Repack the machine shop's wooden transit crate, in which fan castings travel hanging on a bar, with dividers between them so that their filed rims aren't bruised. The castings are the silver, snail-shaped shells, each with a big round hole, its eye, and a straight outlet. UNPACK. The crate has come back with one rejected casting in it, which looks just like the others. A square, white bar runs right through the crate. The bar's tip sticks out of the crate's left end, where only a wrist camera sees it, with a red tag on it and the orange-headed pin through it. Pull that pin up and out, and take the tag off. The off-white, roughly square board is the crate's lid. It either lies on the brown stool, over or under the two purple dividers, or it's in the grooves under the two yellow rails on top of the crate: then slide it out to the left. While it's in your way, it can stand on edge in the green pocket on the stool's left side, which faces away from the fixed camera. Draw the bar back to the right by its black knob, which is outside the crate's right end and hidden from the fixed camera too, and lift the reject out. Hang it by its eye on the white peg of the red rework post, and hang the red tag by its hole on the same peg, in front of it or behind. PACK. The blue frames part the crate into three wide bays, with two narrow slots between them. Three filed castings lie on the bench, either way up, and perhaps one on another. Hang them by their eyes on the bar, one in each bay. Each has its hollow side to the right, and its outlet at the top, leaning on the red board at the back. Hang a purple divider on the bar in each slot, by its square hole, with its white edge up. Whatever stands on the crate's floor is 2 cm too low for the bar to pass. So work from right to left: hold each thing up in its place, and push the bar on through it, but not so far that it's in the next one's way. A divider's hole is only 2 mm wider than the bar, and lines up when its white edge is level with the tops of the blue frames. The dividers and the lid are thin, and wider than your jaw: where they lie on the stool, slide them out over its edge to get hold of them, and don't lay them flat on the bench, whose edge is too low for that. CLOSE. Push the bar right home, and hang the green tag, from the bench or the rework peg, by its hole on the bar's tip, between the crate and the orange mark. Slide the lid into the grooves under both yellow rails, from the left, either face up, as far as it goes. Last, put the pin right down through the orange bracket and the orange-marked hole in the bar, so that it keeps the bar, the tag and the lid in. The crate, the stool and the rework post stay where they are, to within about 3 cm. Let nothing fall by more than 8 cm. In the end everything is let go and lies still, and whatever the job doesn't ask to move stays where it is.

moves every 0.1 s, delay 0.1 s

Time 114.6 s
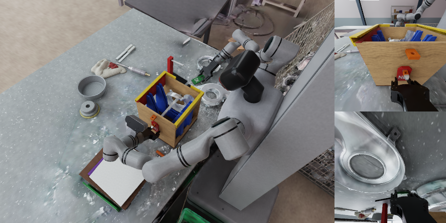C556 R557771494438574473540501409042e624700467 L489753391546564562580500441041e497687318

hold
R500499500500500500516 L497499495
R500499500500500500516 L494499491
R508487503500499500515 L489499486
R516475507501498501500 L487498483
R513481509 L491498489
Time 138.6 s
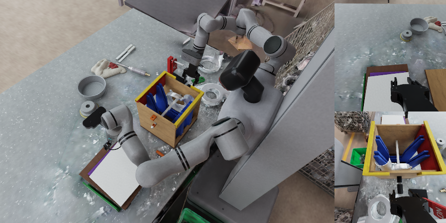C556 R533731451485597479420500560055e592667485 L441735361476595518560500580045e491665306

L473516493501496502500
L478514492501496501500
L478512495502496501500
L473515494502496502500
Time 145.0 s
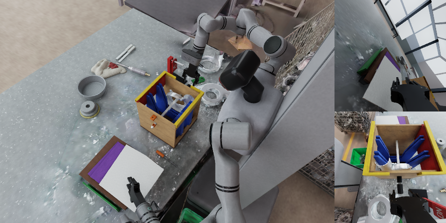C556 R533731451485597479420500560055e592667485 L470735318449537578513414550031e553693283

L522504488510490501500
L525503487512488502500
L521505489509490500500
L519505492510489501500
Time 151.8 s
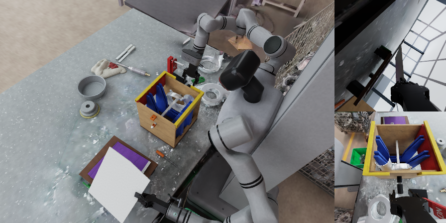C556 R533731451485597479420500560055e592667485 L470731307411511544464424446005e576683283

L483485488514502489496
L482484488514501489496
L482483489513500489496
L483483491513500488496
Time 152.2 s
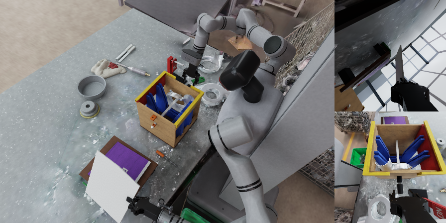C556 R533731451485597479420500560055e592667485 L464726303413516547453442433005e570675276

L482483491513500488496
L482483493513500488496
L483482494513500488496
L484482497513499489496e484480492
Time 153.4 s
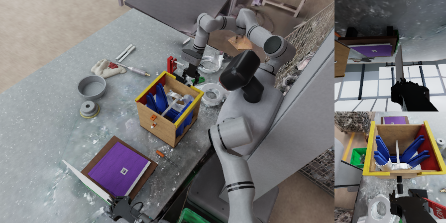C556 R533731451485597479420500560055e592667485 L451715300420527554444498417005e554657268

L497504501
L498501502
L499499501
L499498501
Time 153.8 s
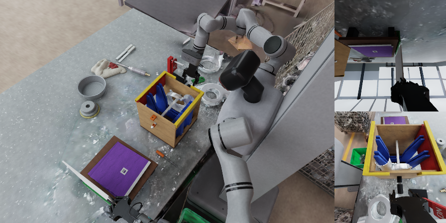C556 R533731451485597479420500560055e592667485 L451717300420528554444500417005e553658268

L499498501
L499498500
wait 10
L499507501
L499513501
L501517502
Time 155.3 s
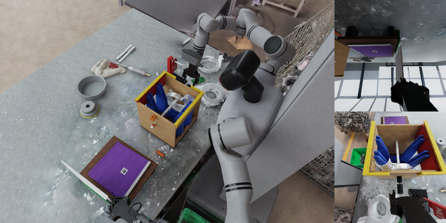C556 R533731451485597479420500560055e592667485 L450718300420527554444500417005e553660268

L501516503
L503512505
L504507506
L503510504
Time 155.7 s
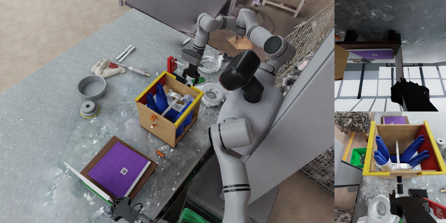C556 R533731451485597479420500560055e592667485 L451722302420527554444500417005e552665269

L503515502
L502520501
L501521502
L501521502
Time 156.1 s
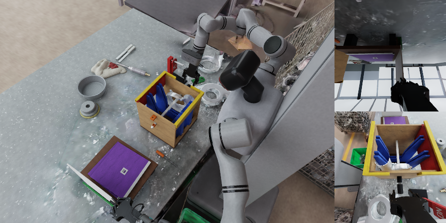C556 R533731451485597479420500560055e592667485 L451729301420527554444500417005e552669270

L501517503
L501514503
L501509503
L501508502
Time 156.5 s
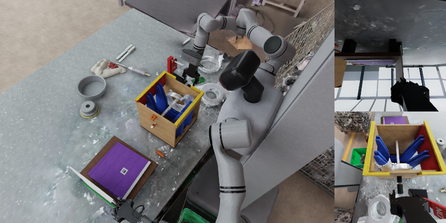C556 R533731451485597479420500560055e592667485 L451734302420527554444500417005e550674271

L501508501
L501509502
L501508502
L501508502
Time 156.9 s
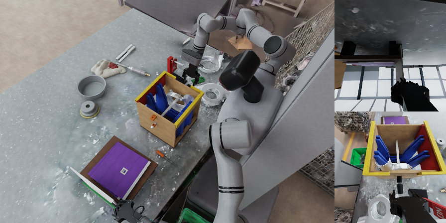C556 R533731451485597479420500560055e592667485 L451737302420527554444500417005e549676272

L501508502
L502506502
L502503502
L501501502
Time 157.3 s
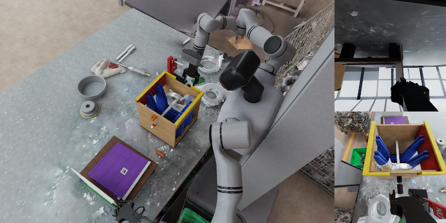C556 R533731451485597479420500560055e592667485 L451739302420527554444500417005e548678273

L501501501
L501502501
L501502501
L501502501
L501502501
L501502501
L502502501
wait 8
L500500500500500500540
L500500500500500500540
L500500499500500500532
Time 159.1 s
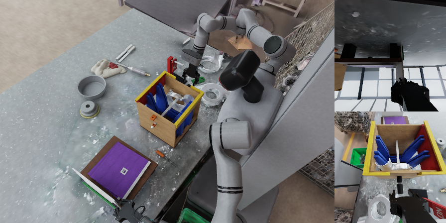C556 R533731451485597479420500560055e592667485 L451739302420527554444500417031e549678273

L499500499500499500513
hold
hold
L500501498
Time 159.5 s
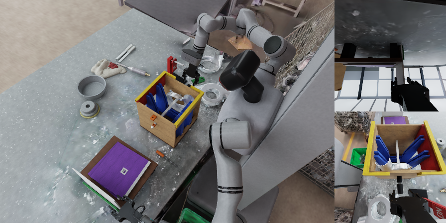C556 R533731451485597479420500560055e592667485 L451739303420527554444500417044e549677272

hold
L508493494
L515486489
L520480486496502505500
L522476487493504510500
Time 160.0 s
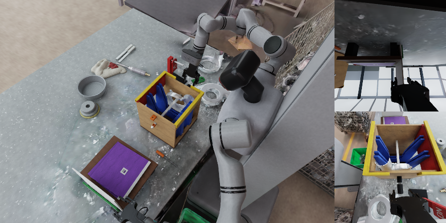C556 R533731451485597479420500560055e592667485 L456734300420525554443497418044e553675272

L521478492491505513500
L518481495489505514500
L516483499489506514500
L515483499490507514500
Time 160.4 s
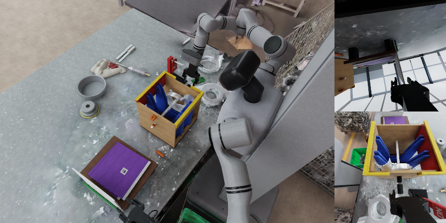C556 R533731451485597479420500560055e592667485 L464725298420517558440473425044e558673272

L513483502490507514500
L512483505490508514500
L511484508490508514500
L509485510490508514500
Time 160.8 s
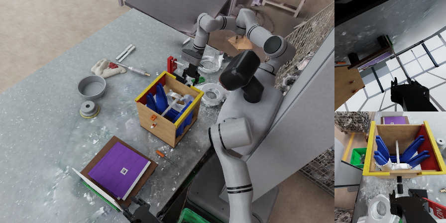C556 R533731451485597479420500560055e592667485 L469718299424510564441449437044e559674272

L508485514491509515500
L507486516491510515500e495508502
L505487519492510514500
L504488521492510514500
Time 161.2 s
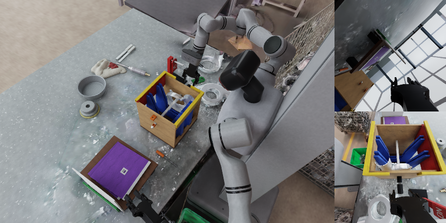C556 R533731451485597479420500560055e592667485 L472712305432503573447430453044e557676272

L503488523492510514500
L502488524492510515500
L502489526492511515500
L501490527492511515500
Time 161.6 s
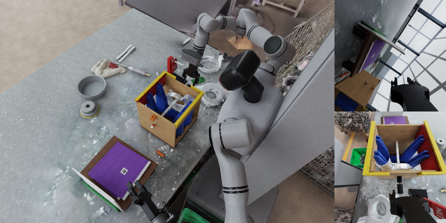C556 R533731451485597479420500560055e592667485 L473707315442499582458415469044e553677273

L500491528493511515500
L501492528493511515500
L500495517496507509500
L500495515497506507500
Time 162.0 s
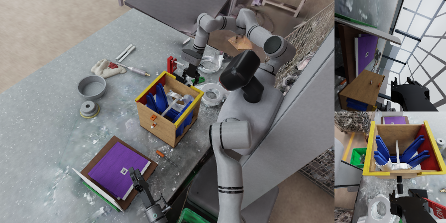C556 R533731451485597479420500560055e592667485 L473704324454496589472406481044e548678273

L500497516495506509500
L500495518496507509500
L500498510497504505500
L500498509498503504500
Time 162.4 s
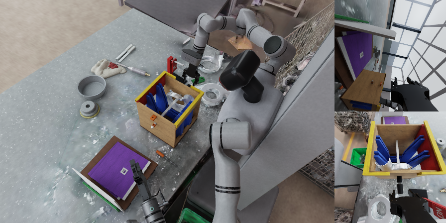C556 R533731451485597479420500560055e592667485 L473702330462496592481403488044e545678273

L500499508497503505500
L500499508498504505500
L500499508498503504500
L500499508498503504500
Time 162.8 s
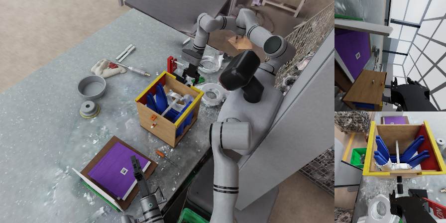C556 R533731451485597479420500560055e592667485 L474702334466496594488401491044e543679273

L500499507498503504500
L500499506498503504500
L500499504498502502500
hold
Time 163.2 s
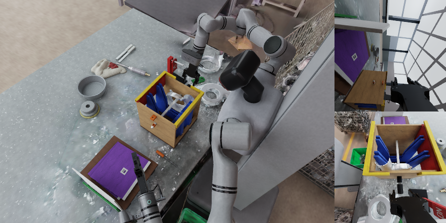C556 R533731451485597479420500560055e592667485 L474701336469496595492401494044e542679273

Le500504502
Le501505502
hold
L501499510498505506500
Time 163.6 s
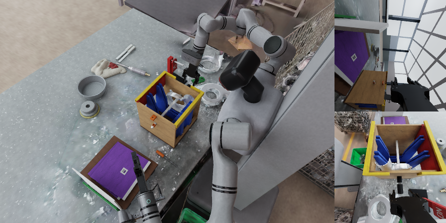C556 R533731451485597479420500560055e592667485 L474701336469497595492400494044e541679274

L502497520495509513500
L502495525494511516500
L503496524494511516500
L504496523494511516500
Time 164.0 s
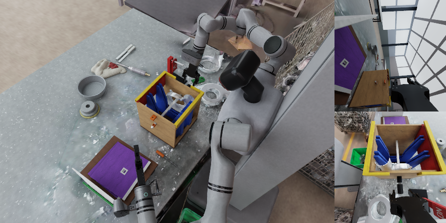C556 R533731451485597479420500560055e592667485 L475700344482499598513401501044e536680275

L505496522494511515500
L505497520494511515500
L505498518494512516500
L505498517494512516500
